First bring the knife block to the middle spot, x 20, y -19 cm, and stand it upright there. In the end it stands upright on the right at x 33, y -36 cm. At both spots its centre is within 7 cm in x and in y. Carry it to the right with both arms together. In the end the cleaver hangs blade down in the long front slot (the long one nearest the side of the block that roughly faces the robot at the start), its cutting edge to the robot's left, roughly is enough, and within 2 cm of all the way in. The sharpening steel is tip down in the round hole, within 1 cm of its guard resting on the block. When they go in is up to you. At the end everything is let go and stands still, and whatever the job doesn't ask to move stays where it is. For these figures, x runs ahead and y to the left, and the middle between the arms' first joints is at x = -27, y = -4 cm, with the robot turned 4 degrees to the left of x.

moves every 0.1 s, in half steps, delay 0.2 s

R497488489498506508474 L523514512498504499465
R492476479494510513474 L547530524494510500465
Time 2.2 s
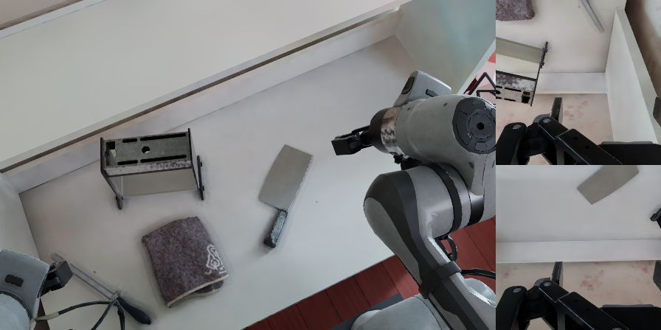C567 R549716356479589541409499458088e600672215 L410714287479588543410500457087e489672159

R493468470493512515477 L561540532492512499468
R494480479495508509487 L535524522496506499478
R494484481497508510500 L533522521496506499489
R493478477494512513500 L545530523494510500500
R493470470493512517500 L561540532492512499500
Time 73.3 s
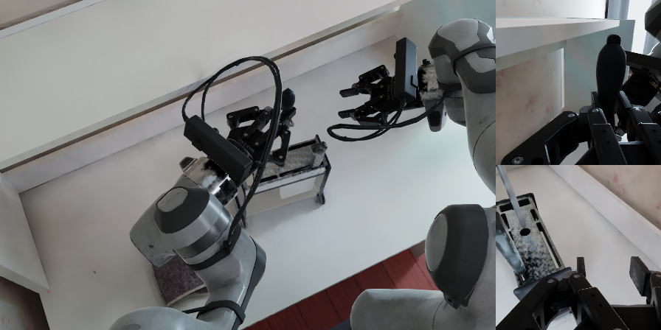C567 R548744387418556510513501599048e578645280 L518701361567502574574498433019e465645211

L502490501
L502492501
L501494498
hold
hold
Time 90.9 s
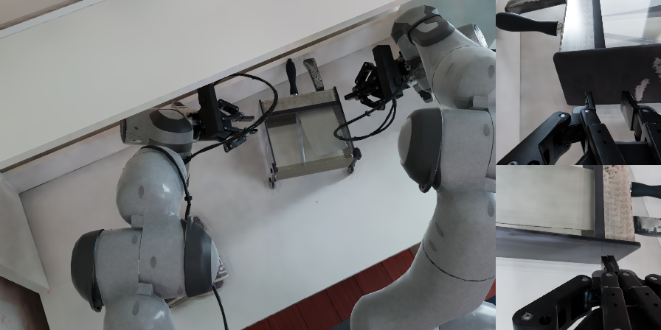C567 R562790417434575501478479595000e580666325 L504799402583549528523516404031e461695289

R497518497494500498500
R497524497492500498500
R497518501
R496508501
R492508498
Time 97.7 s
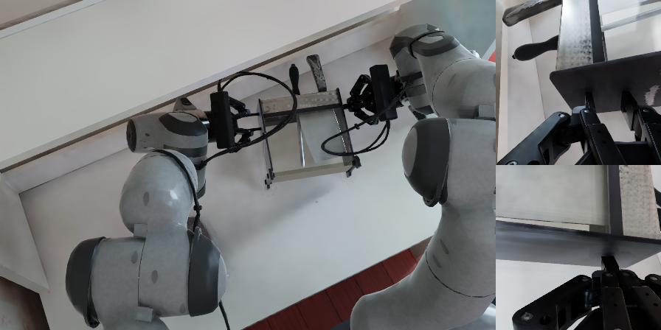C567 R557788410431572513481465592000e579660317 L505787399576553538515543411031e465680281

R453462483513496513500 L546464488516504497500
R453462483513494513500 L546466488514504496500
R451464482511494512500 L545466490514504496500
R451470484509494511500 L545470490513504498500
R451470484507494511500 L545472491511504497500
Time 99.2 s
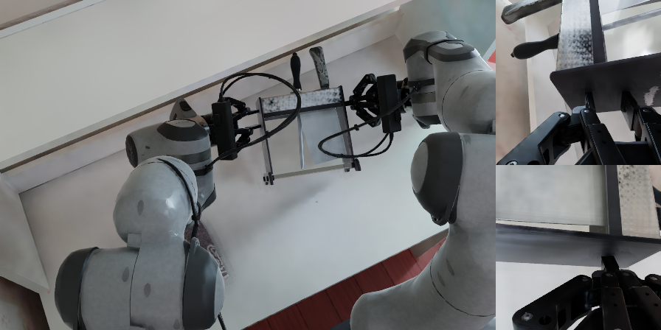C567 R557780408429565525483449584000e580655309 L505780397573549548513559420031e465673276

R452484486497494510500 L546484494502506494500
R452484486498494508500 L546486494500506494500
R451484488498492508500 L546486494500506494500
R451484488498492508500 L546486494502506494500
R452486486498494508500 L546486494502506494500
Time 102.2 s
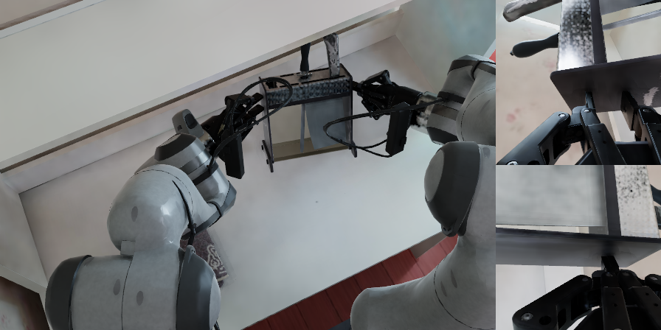C567 R558763413423530557493408539000e582652303 L507765401569518570506595469031e464669273

R454484493522490511500 L546478502523506499500
R454486493520490509500 L547480505521504499500
R452488491518490508500 L545484504521504499500
R451490488515490507500 L544484502517506499500
R451490488510490508500 L544484500513506498500
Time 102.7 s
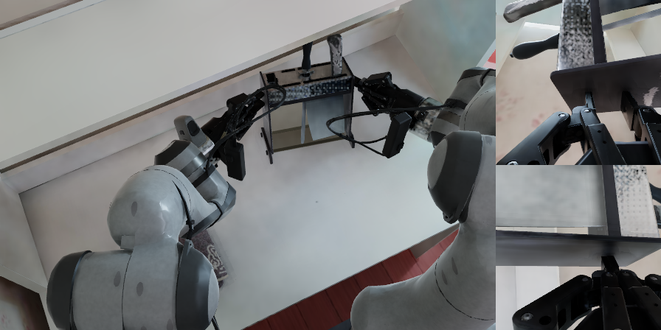C567 R559761415422516561497402521000e585654307 L507763403568506573503599488031e463672275

R452492486504490506500 L545484498507506498500
R452492486503490505500 L547484498505506497500
R452490485501488504500 L546484496503506497500
R451492484501488504500 L546484496503506497500
R449492483501488504500 L546486496503506497500
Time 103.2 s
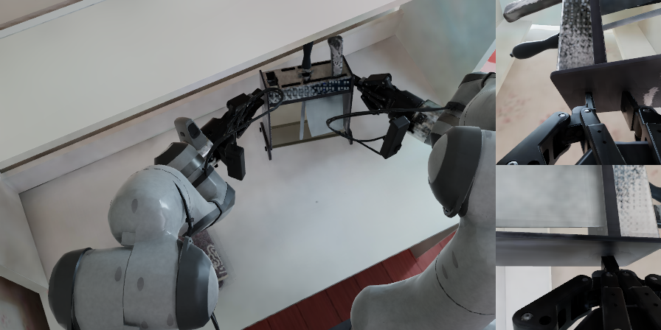C567 R558761416423511562498401515000e585656309 L507763404568502573502600494031e463673276

R449492483501490504500 L544486495503506497500
R449492483501490504500 L544484495503506497500
R449492483501490504500 L546484496503506497500
R451492482501488503500 L546484494503506497500
R451492482501488503500 L546484494503506497500
R451492482501488504500 L546484494503506497500
R451492482501488504500 L546484494503506497500
R451492482501488504500 L546484494503506497500
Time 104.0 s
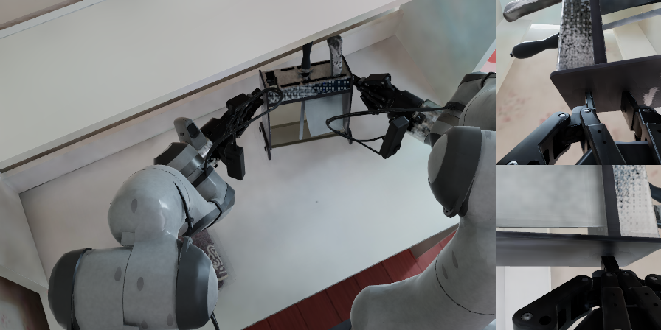C567 R558761416423511562498401515000e585656309 L507763404568502574503600494031e463673276

R451492482501488504500 L546484494503508497500
R453494483506490506500 L548486495509508499500
R454496485512490508500 L550486495516506501500
R456500486520488511500 L550490495520506502500
R456500486522488511500 L551492498522506503500
R456498486522488511500 L551490498522506503500
R454498485520490509500 L549492499522506503500
R454496485520488509500 L548490495522506503500
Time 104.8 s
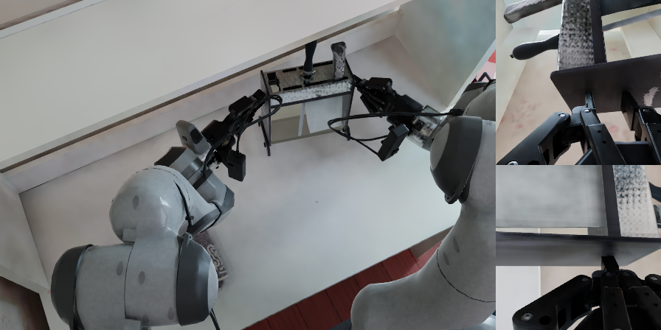C567 R559762416422499563502400502000e588660315 L508764404568495573498600508031e462676278

R452496485518488508500 L548490495520506502500
R452496485517488507500 L548492495518506502500
R453496483515490507500 L547490496516506501500
R453492483509488505500 L546488496511506499500
R453494483503488503500 L544488495504506499500
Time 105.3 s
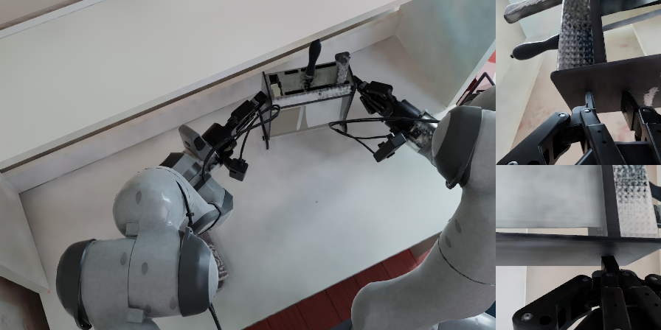C567 R560763416422487562506401487000e592666322 L508765404568487572494597524031e462680281

R451490484501488503500 L544486495
R451492484501490503500 L544486495
R451492482501490503500 L544486495
R451492482501490503500 L544486493
R453492483502490501500 L544486493
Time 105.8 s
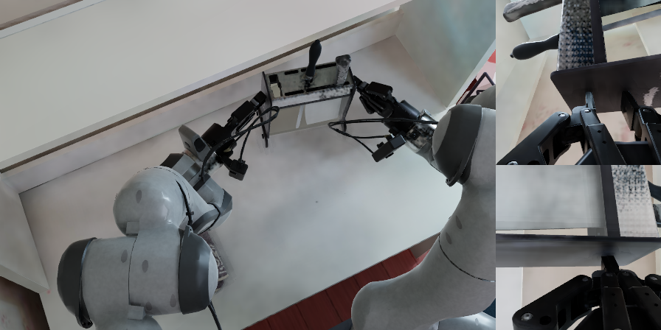C567 R560763416422484561508401485000e593667324 L508765404568485572494596526031e462681282

R453492483502490501500 L544486493
R453492483501488503500 L544486493
R453492483501488503500 L544488493
R453492483501488503500 L544488493
R453492483501490503500 L546488494
R453498483501490503500 L546492494501506498500
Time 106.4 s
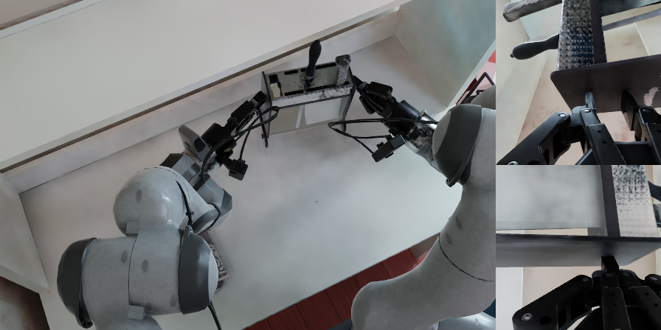C567 R559763416423485561508401485000e592667323 L508765405568485572494596526031e462681282

R453502483499490502500 L546498494498506499500
R452508485499488502500 L546502494
R451510484501488503500 L546504496
R451510484503488503500 L546506496503506499500
R449510483503488503500 L546506496503506497500
R451506484501488503500 L546502496503506497500
R452504485502490501500 L547500496504506499500
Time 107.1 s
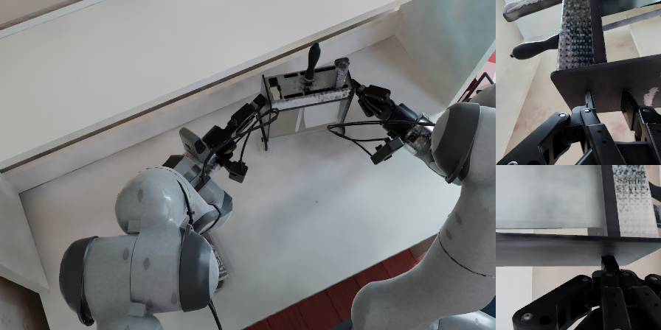C567 R559768416423485561508401486000e593669326 L508769404568487572494597524031e462683283

R451504482502490501500 L547496496504506499500
R451502482501488503500 L547498496503506499500
R451502484503488503500 L547496496503506499500
R451500484503488503500 L547494496503506499500
R451498482501488503500 L546494496503506499500
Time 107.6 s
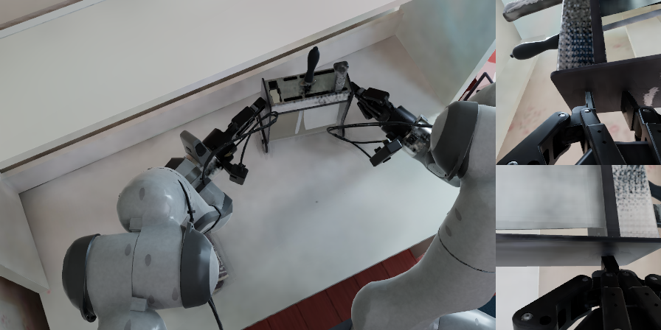C567 R559771416423486562507401486000e594671327 L508772404568486572494597524031e462685285

R451498482501490503500 L546494496503506499500
R451496482501488503500 L546490496503506499500
R451494482501488503500 L546488496503506499500
R449492481503488503500 L546488496503506499500
R449492481503490503500 L544488495503506499500
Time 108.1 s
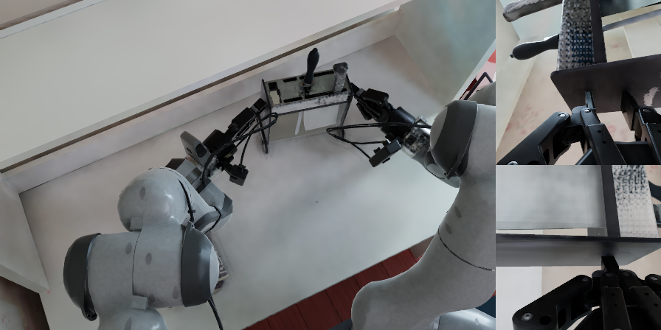C567 R559772416423486562507401486000e594672328 L508773405568486572494597524031e462686285

R449492481501490503500 L544488495503506499500
R451492482501490503500 L546488494503506499500
R451492482501488503500 L546488494503506499500
R451492482501488503500 L546488494503506499500
R451492482501488503500 L546488494503506499500
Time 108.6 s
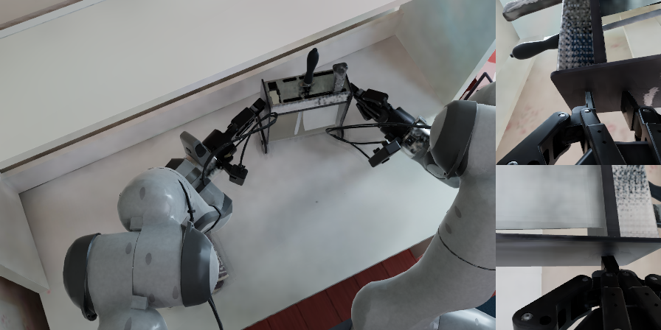C567 R559772416423485562507401486000e594673328 L508773405568486572494597524031e462686285

R451492482501488503500 L546488494503506499500
R451492482501488503500 L546488494503506499500
R451492482501488503500 L546488494503506499500
R453494483501488503500 L548490495503506499500
R453498483501488503500 L548494495503506499500
R453500483501488503500 L548496495503506499500
R453502483502490501500 L547496496503506499500
R453504483502490501500 L548498495503506499500
R454506481502490501500 L549500493503506499500
R454506481501488503500 L549500493502506501500
R451506482499488502500 L547500492502508501500
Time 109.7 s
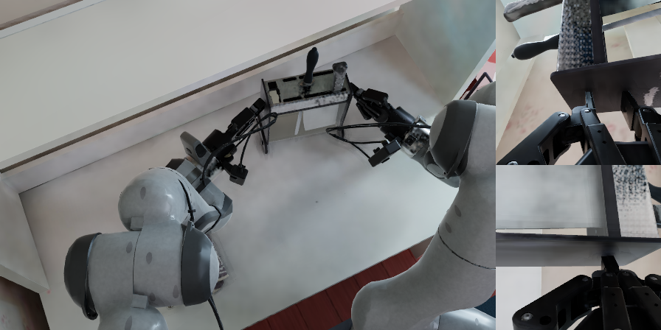C567 R559772417423485561508401485000e594673329 L508773405568485572495597525031e462687286

R451506482500490500500 L546500494500508500500
R449506481501490498500 L546500494500508500500
R449506481498490499500 L546500494500506500500
R449506481498490499500 L547500492500506500500
R449506481498490499500 L547500492500506500500
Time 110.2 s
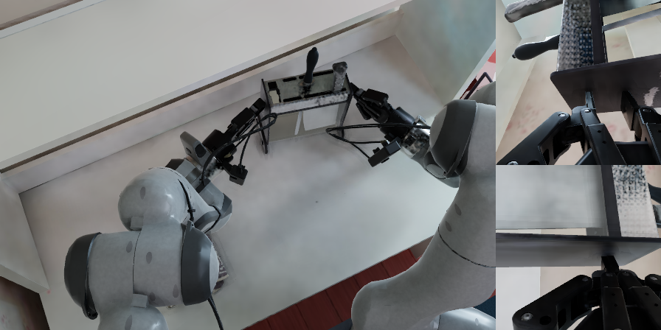C567 R559772417423484561509402484000e594674329 L508773405568485572495597525031e462687286

R449506481501490498500 L547500492500506500500
R449506481500490500500 L547500492500506500500
R449506481500488500500 L547500492500506500500
R449506481498488499500 L546500494500506500500
R449506481500488500500 L547500492500506500500
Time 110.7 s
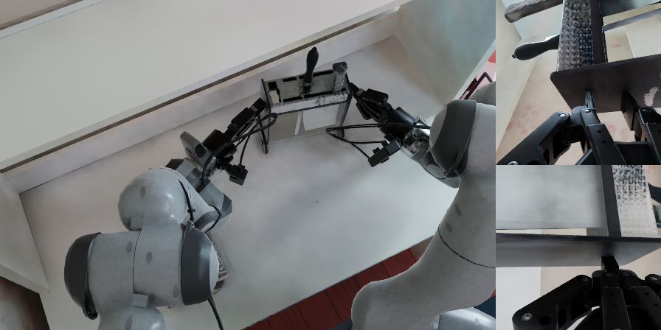C567 R559772417423484561508402485000e594674329 L508773405568485572495597525031e462687286

R449506481500490500500 L547500492500506500500
R449506481500490500500 L547500492500506500500
R456504481500490500500 L540496492500506500500
R459500483500488500500 L537494491500506500500
R467498485500488500500 L529492488500506500500
R473494487500490500500 L523488488500506500500
R482494492500492500500 L514488488
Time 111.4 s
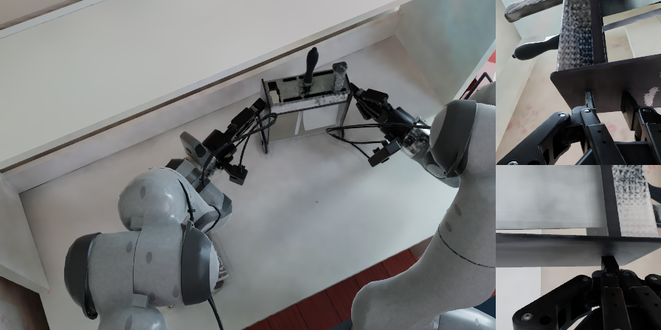C567 R559772416422484561508402485000e594674329 L508773405568485572495597525031e462687286

R489492494500494500500 L508486490
R497492497500494500500 L501486492
R503492499 L496492492
R506492500 L490496492
R512494502 L485498493
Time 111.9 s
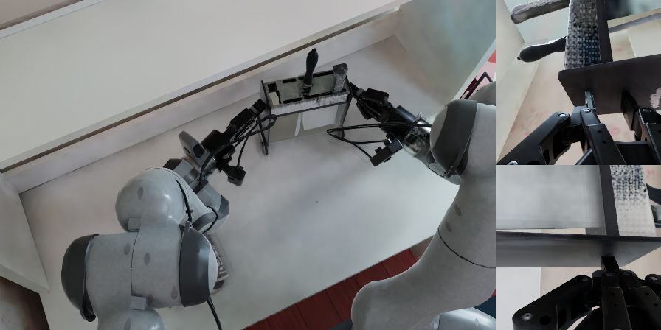C567 R559772416420485558508401485000e595674329 L508772403570485570496597525031e461686285

R515496501 L483496494
R512496502 L487496496
R506496500 L493498496
L497500495
hold
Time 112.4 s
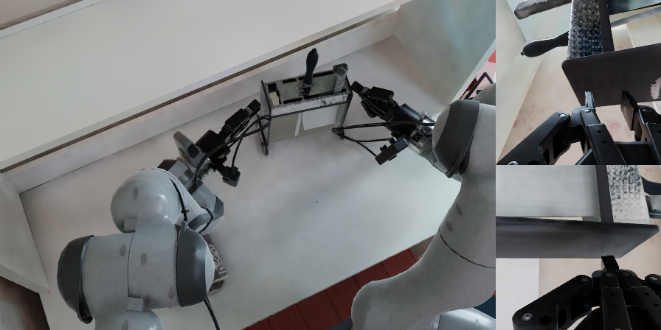C567 R562771417420485558508401485000e595674329 L505771403570485570496597525031e460685285

hold
hold
hold
hold
hold
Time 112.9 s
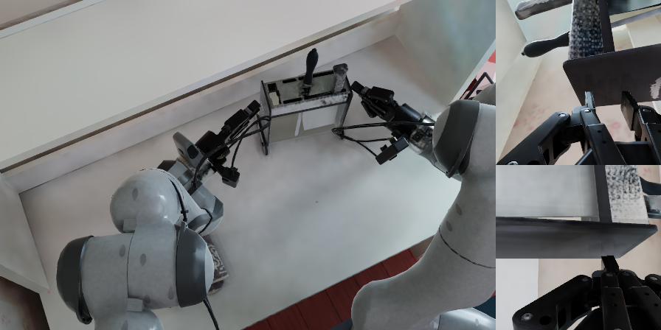C567 R562771417420484558509401485000e596673329 L505771402570485570496597525031e460684284

hold
R519494487 L496488499488504492540
R540486475 L494478498475506486540
R547478452 L494474498473506487540
R538474441 L497480497477506488537
R523478442 L499488496481506488527
R524478445 L494488498483506488517
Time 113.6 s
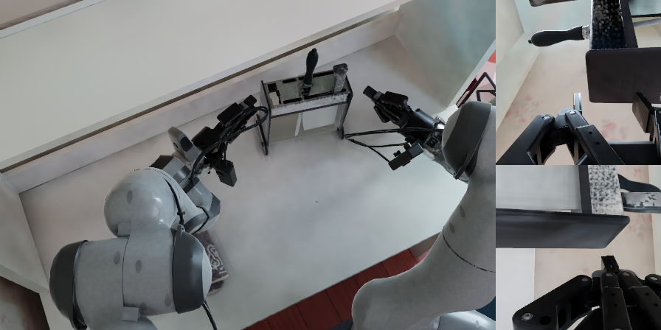C567 R569768410420484558509401485000e598671325 L504767402571489569505599510058e460680281

R529478442 L496484499480504489507
R531476437 L499484497480504489500
R519484460 L501490498487504494500
R502494486 L499488497484506491500
R492502504 L498484499473506485500
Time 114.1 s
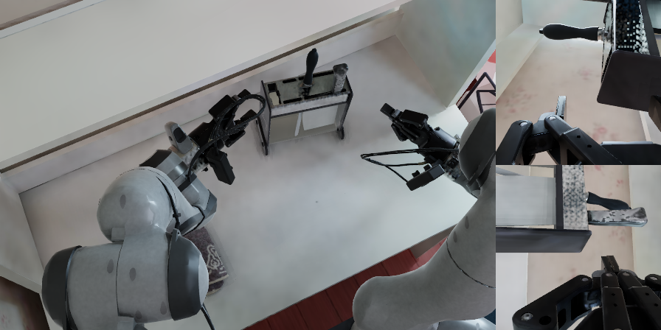C567 R577762396420484558509401485000e600665318 L503763401573493568516599493080e459676279

R495502503 L502474501470508484500
L504474501470508484500
L504478499470508482500
L506480502470508482500
L510478503470508484500
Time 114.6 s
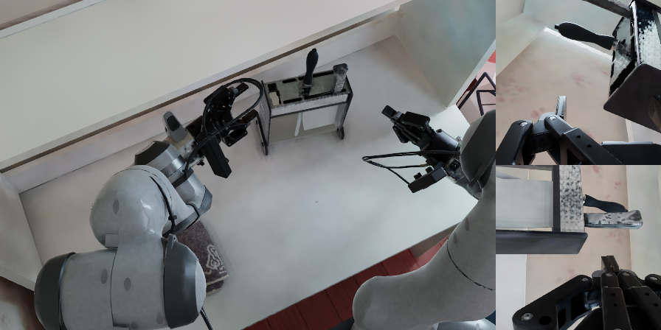C567 R577762395420484557509401485000e600664317 L503758400577498564529591469080e459673276

L509478505470508484500
L511478504470508482500
L513480504472508483500
L515482505471508484500
L517480506470508484500
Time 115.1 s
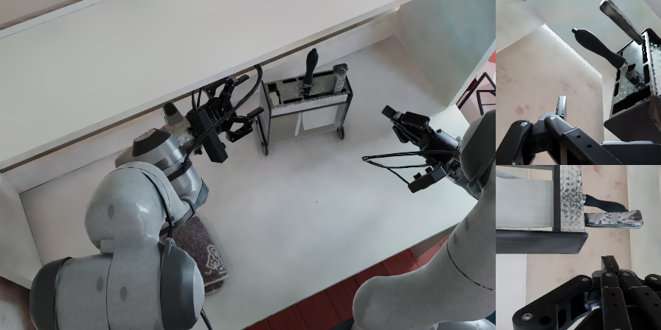C567 R577762395420484558509401485000e600664317 L506752401581501559540572444080e458670274

L519484506470508484500
L521488507470508482500
L524490510472508483500
L526492511472508483500
L529496509473508485500
